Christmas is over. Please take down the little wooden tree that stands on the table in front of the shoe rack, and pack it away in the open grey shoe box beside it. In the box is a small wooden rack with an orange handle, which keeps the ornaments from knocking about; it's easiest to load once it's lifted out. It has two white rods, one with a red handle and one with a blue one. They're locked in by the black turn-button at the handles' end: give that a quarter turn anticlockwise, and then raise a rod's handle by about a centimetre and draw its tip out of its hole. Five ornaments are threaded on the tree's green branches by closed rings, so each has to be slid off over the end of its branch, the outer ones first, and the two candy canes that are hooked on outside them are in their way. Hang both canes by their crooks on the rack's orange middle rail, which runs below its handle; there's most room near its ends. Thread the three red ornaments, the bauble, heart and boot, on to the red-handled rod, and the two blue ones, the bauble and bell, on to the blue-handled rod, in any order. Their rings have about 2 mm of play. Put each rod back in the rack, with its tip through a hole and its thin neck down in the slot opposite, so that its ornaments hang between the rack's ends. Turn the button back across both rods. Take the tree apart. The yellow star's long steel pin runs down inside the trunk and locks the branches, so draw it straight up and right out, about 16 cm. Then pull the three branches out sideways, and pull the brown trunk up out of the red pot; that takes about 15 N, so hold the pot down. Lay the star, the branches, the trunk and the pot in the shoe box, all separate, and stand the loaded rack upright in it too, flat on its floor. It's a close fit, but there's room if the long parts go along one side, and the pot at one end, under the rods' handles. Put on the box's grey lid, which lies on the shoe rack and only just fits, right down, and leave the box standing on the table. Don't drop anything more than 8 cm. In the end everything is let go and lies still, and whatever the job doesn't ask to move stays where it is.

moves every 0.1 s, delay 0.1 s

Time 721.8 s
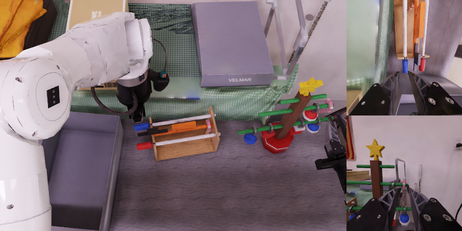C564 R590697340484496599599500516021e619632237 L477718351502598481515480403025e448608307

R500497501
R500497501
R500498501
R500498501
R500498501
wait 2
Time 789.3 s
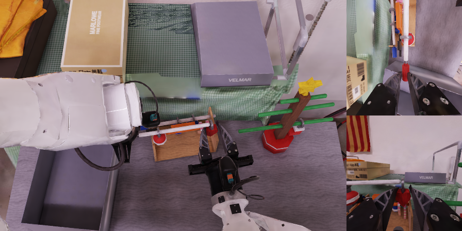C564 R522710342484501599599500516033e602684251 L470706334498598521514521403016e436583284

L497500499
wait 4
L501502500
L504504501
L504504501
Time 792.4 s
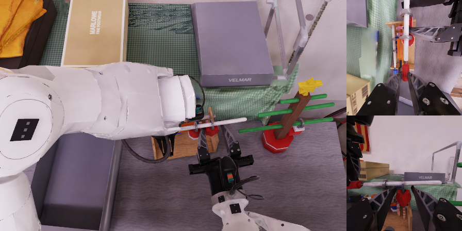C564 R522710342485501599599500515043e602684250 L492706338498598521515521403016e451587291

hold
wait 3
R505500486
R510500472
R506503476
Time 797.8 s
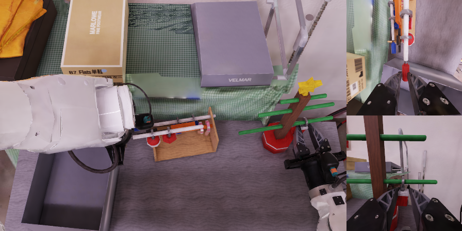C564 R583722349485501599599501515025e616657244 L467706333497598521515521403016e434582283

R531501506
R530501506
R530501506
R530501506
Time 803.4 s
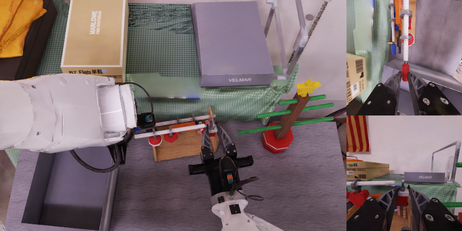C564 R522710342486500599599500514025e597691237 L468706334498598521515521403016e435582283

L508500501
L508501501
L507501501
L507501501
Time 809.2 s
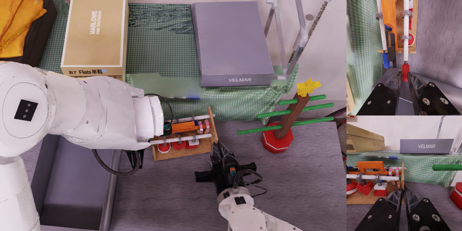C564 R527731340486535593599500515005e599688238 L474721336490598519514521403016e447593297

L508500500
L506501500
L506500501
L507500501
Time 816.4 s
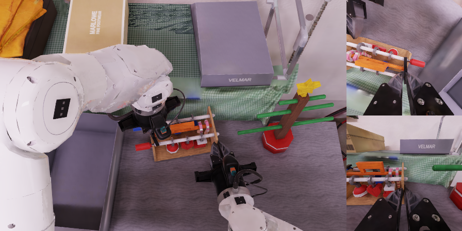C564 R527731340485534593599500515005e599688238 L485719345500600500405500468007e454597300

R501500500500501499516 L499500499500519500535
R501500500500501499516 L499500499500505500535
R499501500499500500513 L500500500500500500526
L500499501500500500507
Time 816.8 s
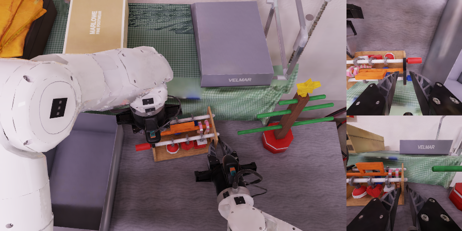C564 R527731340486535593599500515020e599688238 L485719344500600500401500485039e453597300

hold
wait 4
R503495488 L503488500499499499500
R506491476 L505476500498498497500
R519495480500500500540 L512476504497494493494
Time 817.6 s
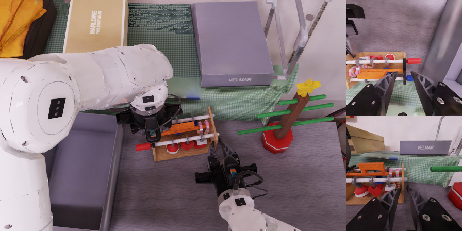C564 R528729336486534593599500514020e602685236 L486715343501600498401501484040e452596299

R531500489499499500540 L516483504495492491494
R534501495499500499540 L516490502495492491500
R534501496499500498536 L516492501494492491500
R535502497499500499524 L516492500493492491500
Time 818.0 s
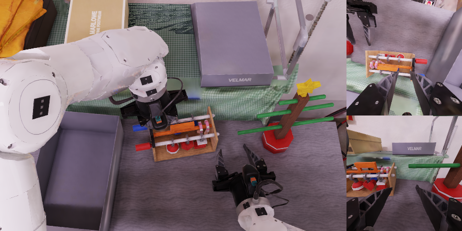C564 R539729333486535592599501514078e610673234 L493709344514599491405511472035e449595299

R538502498499500499510 L516492501494492491500
R538502497 L516492501494492491500
R540503497 L517492501494492491500
R540503497 L517492501494492491500
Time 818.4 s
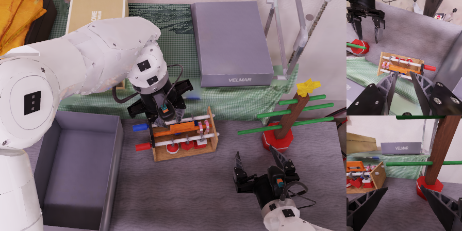C564 R554729332486536592599502514088e616659236 L499706344528595484410520460035e446598301

R540503497498500498500 L517492500494493491500
R539503497498500498500 L516492500493492490500
R539502498 L516492500493492490500
R524503498 L519490501492490489500
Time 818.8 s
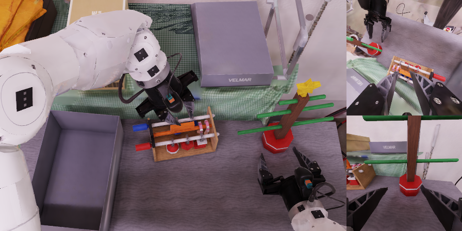C564 R569729331486537592599502514088e619646239 L506702344542588479418526448035e443601302

R510503498 L524487501491489487500
R501502498 L524487502491488486500
R501502498 L524488502491488486500
R501502498 L524487501490488487500
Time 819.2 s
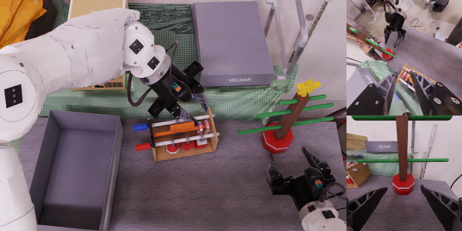C564 R571729331487537592599500514088e619643240 L516696344561576477434533433035e439604304

R501502498 L525487501490488487500
L524487501491488486500
L524488501490488486500
L524488500490488486500
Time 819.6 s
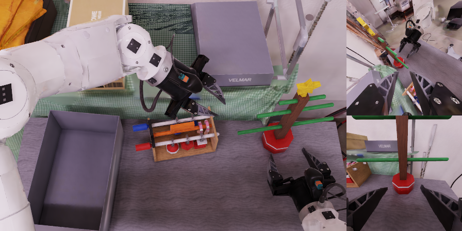C564 R571729330487538592599501514088e619643240 L527690345578559479453533418035e435608306

L524488500490488486500
L524488499490489487500
L524487500490489487500
L525487500490488486500
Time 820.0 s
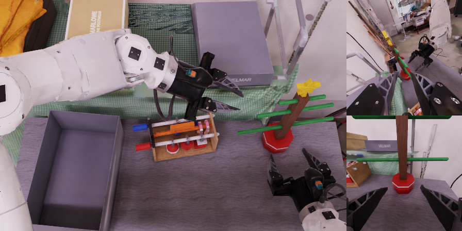C564 R571729330487538592599500514088e619643240 L537683345591540486474528408035e432613307

L524488500490488486500
L524488498489489487500
L524488499489489487500
L522489499491490487500
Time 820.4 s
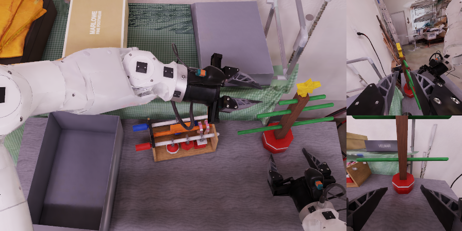C564 R571729330487538592599500514088e619643240 L547677346598521499495517402035e432617308

L519492498492492489500
L516494498493493492500
L510497497496497496500
L508498497497498496500
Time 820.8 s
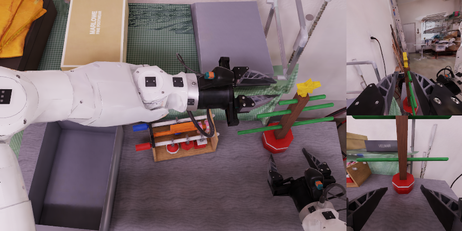C564 R571729330487538592599500514088e619643240 L553674346599510507506509401035e432621310

L509497499497496496500
L509498498496496496500
L509497497497498496500
L508498498497498496500
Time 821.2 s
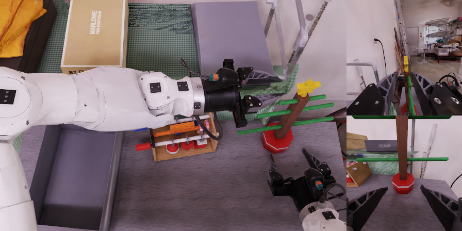C564 R571729330487538592599500514088e619643240 L556672346599504512511504401034e433622310

L508498498497497497500
L507499498497497497500
L505500497498499498500
L503502498
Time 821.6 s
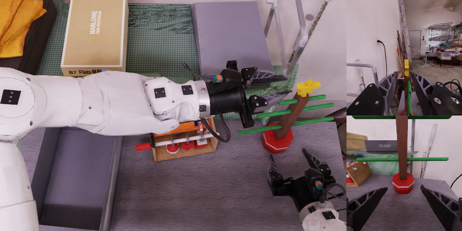C564 R571729330487538592599500514088e619643240 L558671346599500515515501401034e434623311

L502501498
L502501498
L501501499
L501502499
L501501499
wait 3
R498504510 L509501501
R496508520 L518501503500498500500
R496507528 L522501503
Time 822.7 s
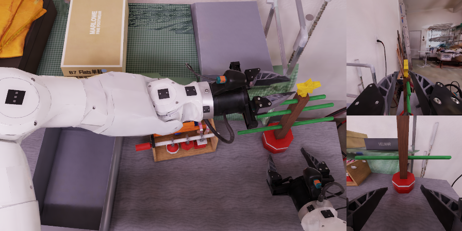C564 R570732333486539591599500515088e618647239 L561671347599500516516500401034e437624312

R496507528 L521501501
R496507526 L518501503
R496506524 L517501503
R497505521 L510501502500500500466
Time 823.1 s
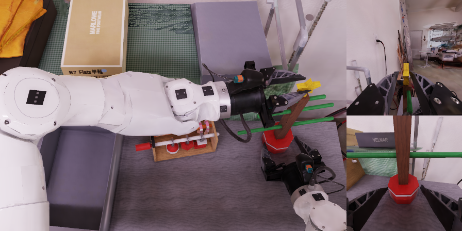C564 R569736342486539591599500515088e616658237 L569671347599500517517500401034e442626313

R497503519 L504500501500500500466
R498501511501500500460 L500500501500499500480
R499498505501500500460 L500500501500499500490
R500499502500500500460 L500500500500500500490
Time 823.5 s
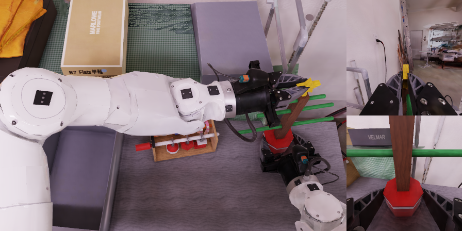C564 R569737347487538592599500515072e615663237 L570671347598500517517500402012e444626313

R499499502500500500460 L500500500500500500490
R499499502500500500460
R500499501500500500460
R500499501 L499491500
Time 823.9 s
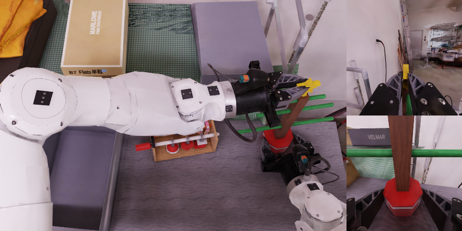C564 R569737347486538591599500515072e615664237 L570671347599500517517500401012e444626313

L500483500
L499469501
L499462502
L499466502
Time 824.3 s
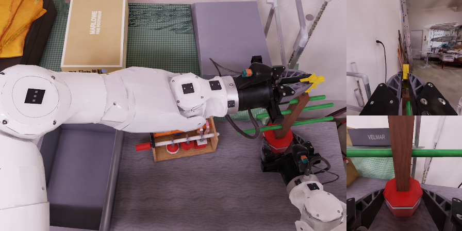C564 R568737347486538591599500515072e615664237 L570662347599501517517499401012e442622312

L499467501
L499464501
L499465501
L498465501
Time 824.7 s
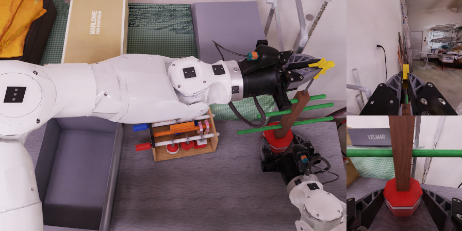C564 R568737347486538591599500515072e615664237 L570650347598501517517500402012e439615309

L498463501
L499464501
L499465501
L499463501
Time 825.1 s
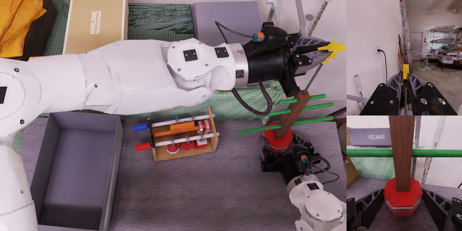C564 R568737347486538591599500515072e615664237 L570638347599502517517499401012e437610307

L499465502
L484483501497497502490
L469501500493494506490
L463510500492493507490
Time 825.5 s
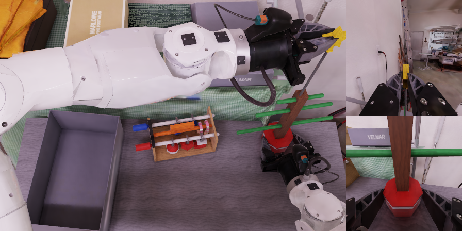C564 R568737347486538591599500515072e615664237 L565632347598507520521495402012e432606303

L465513499492493507490
L466516499492493507490
L478508500495496504490
L477509500495496504490
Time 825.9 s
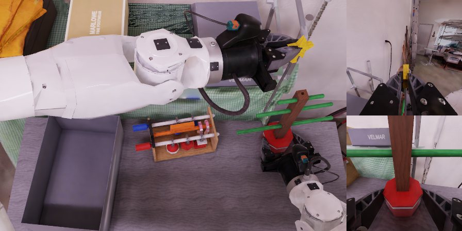C564 R568737347486538591599500515072e615664237 L553638347595518527529488405012e422603298

L472514498493494506490
L466517499492493507490
L478508500495496504490
L478509500495495504490
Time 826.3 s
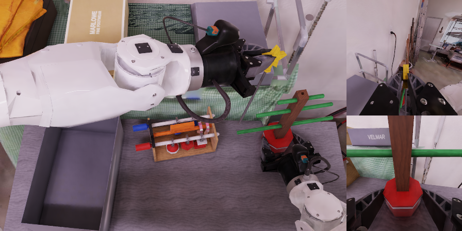C564 R568737347486538591599500515072e615664237 L543645347590529531537482409012e416602294

L473514499493494506490
L467517498492494506490
L478508500496496503490
L478509500496495504490
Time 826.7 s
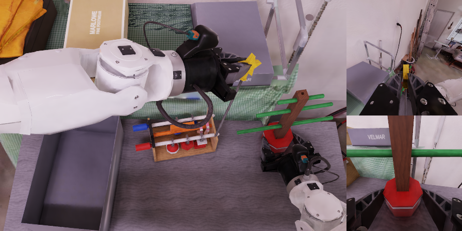C564 R568737347486538591599500515072e615664237 L533651346585539534545477414012e410601290

L472515499493494506490
L467517498492493507490
L479509500495496504490
L480509499495496504490
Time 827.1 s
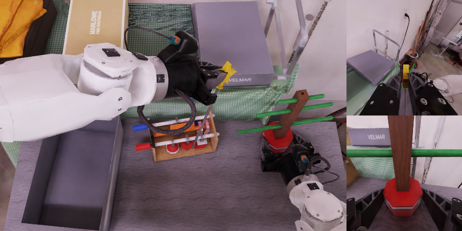C564 R568737347486538591599500515072e615664237 L523657346579550536553474420012e406601286

L473515499493494506490
L467517499492493507490
L479509500496496504490
L479509500496496503490
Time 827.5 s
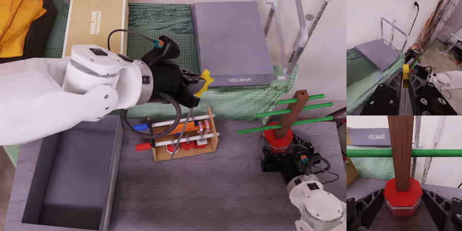C564 R568737347486538591599500515072e615664237 L513663345571560536561471426012e403601282

L473515498493494506490
L467518498491493507490
L480509499495496504490e492505494
L479509500496495504490
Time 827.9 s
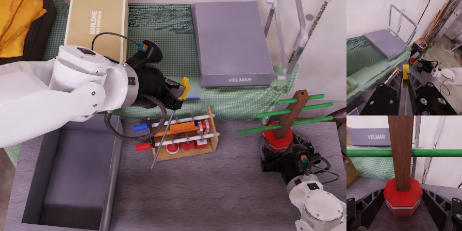C564 R568737347486538591599500515072e615664237 L503670345563569535569471434012e400602279

L474515498493494505490
L468519497491494506490
L479510500495496504490
L479510501496495504490
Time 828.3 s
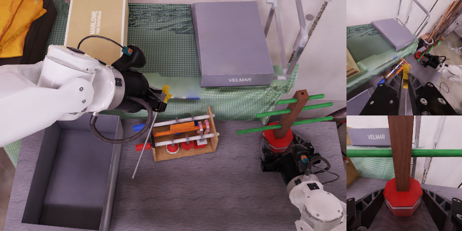C564 R568737347486538591599500515072e615664237 L493676344555577532575470441012e398603277

L473515498493494506490
L468518498492493507490
L480510501496496504490
L480510500495496504490
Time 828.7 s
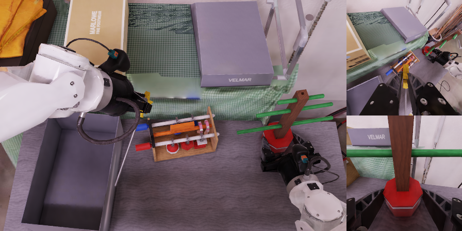C564 R568737347486538591599500515072e615664237 L483682344546584529582473450012e397603276

L473515498493494506490
L467518499492493507490
L480511499495496504490
L480511500495496504490
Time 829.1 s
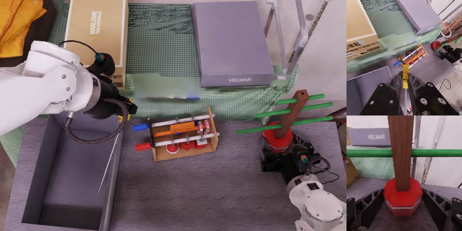C564 R568737347486538591599500515072e615664237 L473688343537590524587475458012e397603276

L473515498493494506490
L467519498492493507490e508492503
L480512499495496505490e508491502
L480512500496496504490
